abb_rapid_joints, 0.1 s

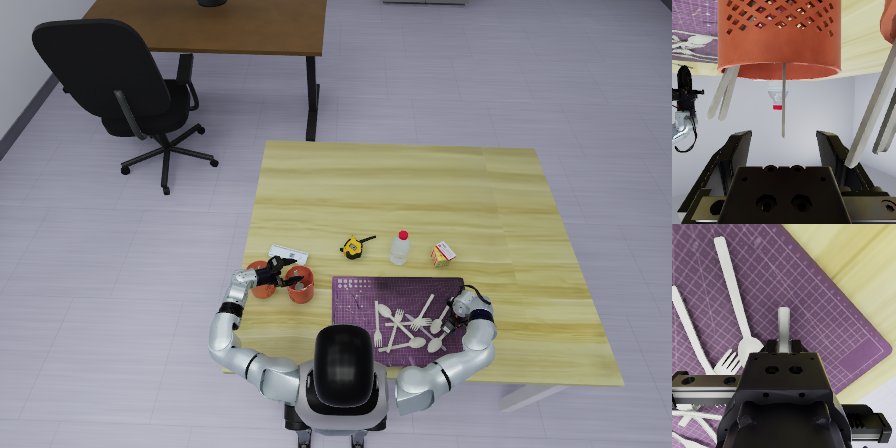R joints -68 -73 96 40 -11 -54 51, 265 -324 41, -1 -2 -100, -67 -74 2, 9. L joints -41 65 -41 21 -60 4 -59, 348 171 160, 45 -84 -31, 88 48 -1, 55. Camera -184 20 1184, 57 4 -82, 9 -100 1
T_ROB_R: MoveAbsJ [-67.9,-73.0,95.6,40.0,-11.0,-53.5,50.9], vmax, fine, tool0;
T_ROB_R: g_MoveTo 8.5;
T_ROB_L: MoveAbsJ [-41.4,64.8,-41.0,21.4,-59.7,4.3,-59.1], vmax, fine, tool0;
T_ROB_L: g_MoveTo 55.5;

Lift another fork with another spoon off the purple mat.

T_ROB_R: MoveAbsJ [-70.9,-74.1,94.9,24.1,-11.0,-46.5,54.6], vmax, fine, tool0;
T_ROB_R: g_MoveTo 0.0;
T_ROB_L: g_MoveTo 56.1;
